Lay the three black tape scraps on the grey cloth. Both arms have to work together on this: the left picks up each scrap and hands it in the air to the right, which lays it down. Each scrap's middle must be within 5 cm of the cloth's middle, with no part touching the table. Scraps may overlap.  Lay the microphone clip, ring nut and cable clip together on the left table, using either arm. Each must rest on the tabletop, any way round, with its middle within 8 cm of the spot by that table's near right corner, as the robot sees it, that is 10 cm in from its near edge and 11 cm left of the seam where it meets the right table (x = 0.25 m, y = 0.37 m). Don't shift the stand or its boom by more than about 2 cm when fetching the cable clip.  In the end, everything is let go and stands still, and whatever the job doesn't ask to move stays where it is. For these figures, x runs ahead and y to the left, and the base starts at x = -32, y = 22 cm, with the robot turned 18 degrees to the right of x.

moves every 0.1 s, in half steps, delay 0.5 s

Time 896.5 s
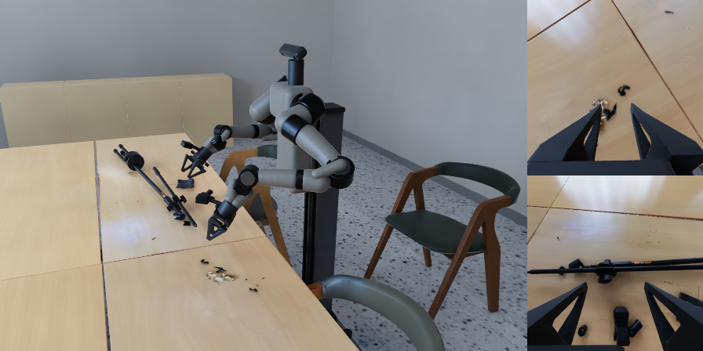C520 R415671722434568469456499590089e519633775 L454681595448585500516510598045e559623591

L477512507492526480500
L479510506491522482500
L479502501493514489500
L482502505494512492500
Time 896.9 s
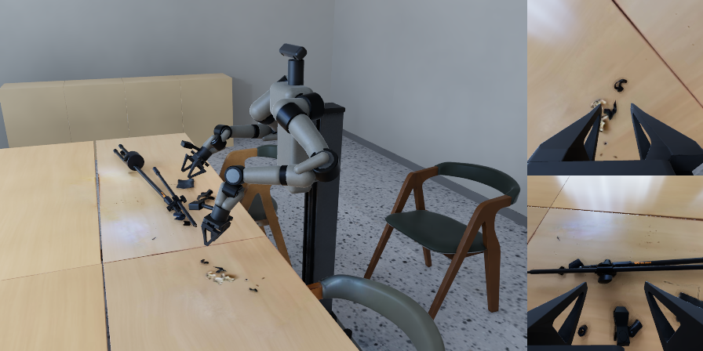C520 R415671722434568469456499590089e519633775 L453688597467594502539511591045e545614585

L490508505495514490500
L491510510496514488500
L488506504495512490500
L487506506496512492500
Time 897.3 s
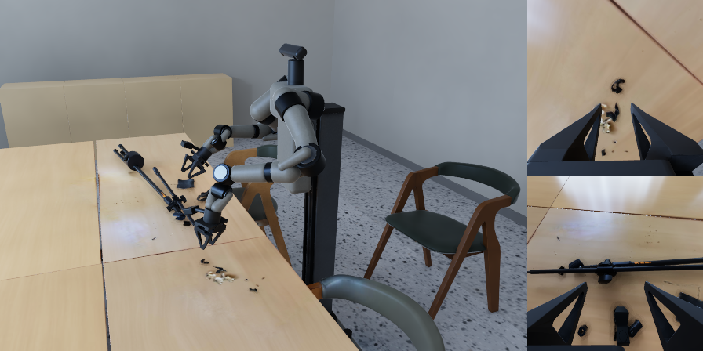C520 R415671722434568469456499590089e519633775 L451692598481598501555510583045e533610585

L489508507495514490500
L492506506497508495500
L489498507
L493496502
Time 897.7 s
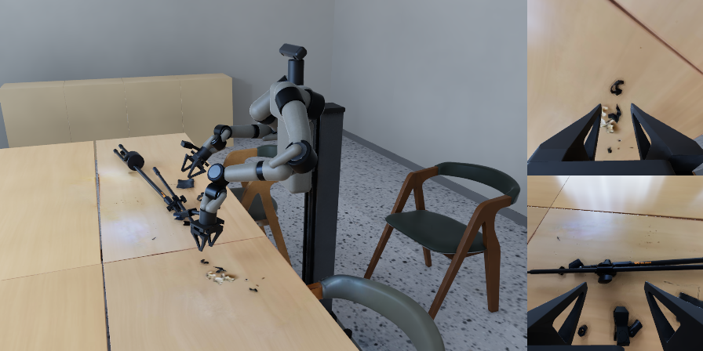C520 R415671722434568469456499590089e519633775 L450694598490599499562507578045e527608586

L496498501
L496498501
L497498501
L496498501
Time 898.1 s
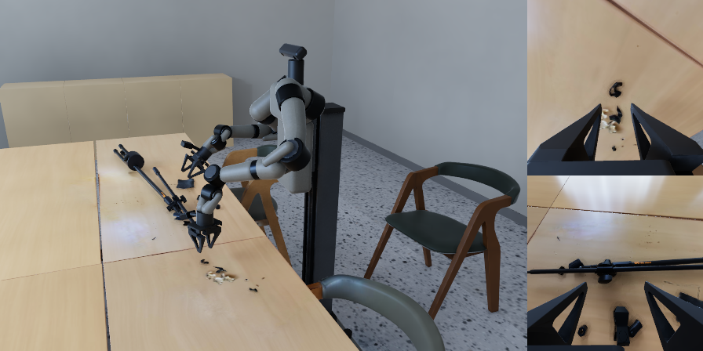C520 R415671722434568469456499590089e519633775 L449696599496600497567505574045e522606587

L496498501
L496498501
L497498501
hold
L496498501
L496498501
L496498501
L496498501
L496498501
hold
hold
L497498503
L497498501
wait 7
L497504501
L497510503
L499512504
L501514498
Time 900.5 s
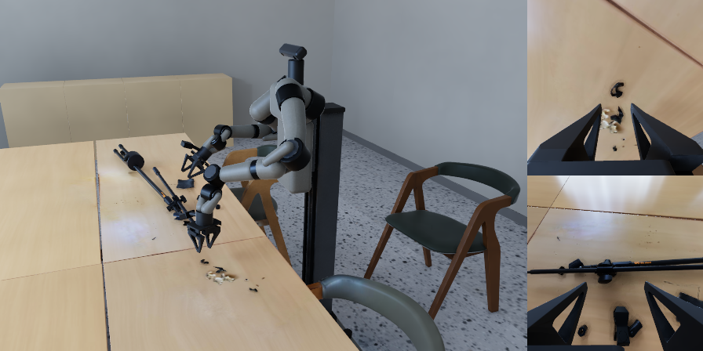C520 R415671722434568469456499590089e519633775 L449696599495600497567505574045e522606587

L499514496
L499512497
L500512500
L500514500
L499512497
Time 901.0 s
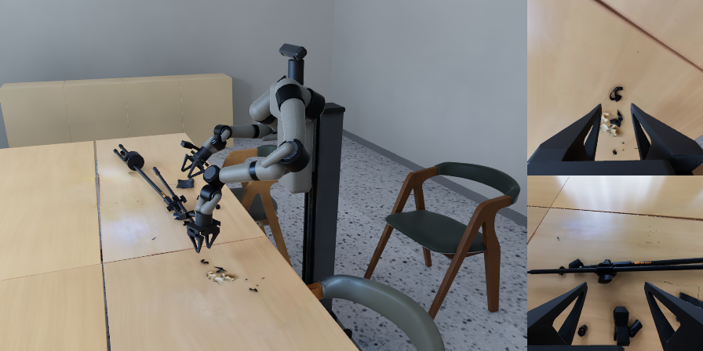C520 R415671722434568469456499590089e519633775 L448697600494600498568505573045e522608588

L499512496
L499512496
L501512498
L503514499
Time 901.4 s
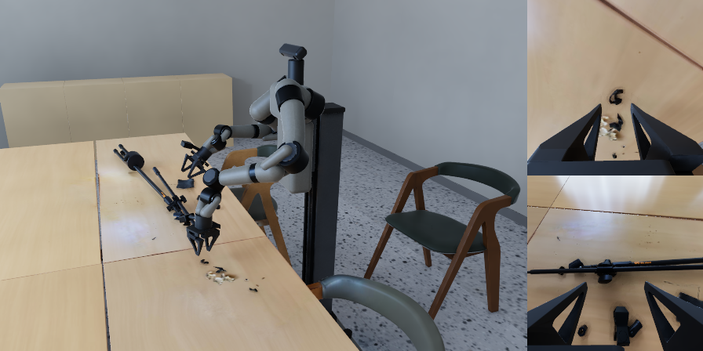C520 R415671722434568469456499590089e519633775 L447700601494600498568505573045e521609589

L501514498
L501514496
L501510496
L501506496
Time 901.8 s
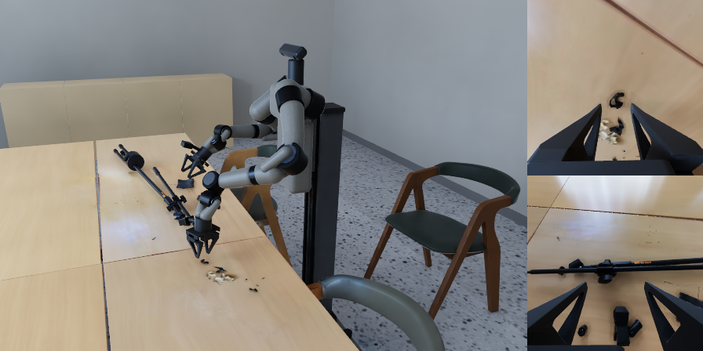C520 R415671722434568469456499590089e519633775 L447702600494600498568505574045e521611590

L501506496
L501506496
L501506496
L501506496
